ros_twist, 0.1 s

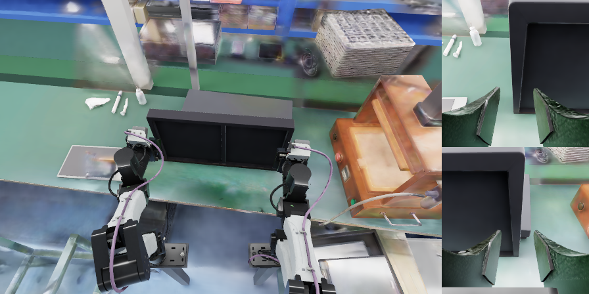R 302 -246 205, 99 -12 -6, -12 -99 0, 48. L 359 240 201, 99 -11 -8, -11 -99 0, 48. Camera -180 -25 945, 56 1 -83, 0 -100 -2

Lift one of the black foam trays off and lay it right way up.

right_twist: {linear: {x: 0.042, y: -0.004, z: 0.003}, angular: {x: -0.01, y: -0.12, z: 0.00}}
right_gripper: {position: 0.042}
left_twist: {linear: {x: 0.040, y: 0.001, z: -0.003}, angular: {x: 0.01, y: -0.07, z: 0.03}}
left_gripper: {position: 0.042}
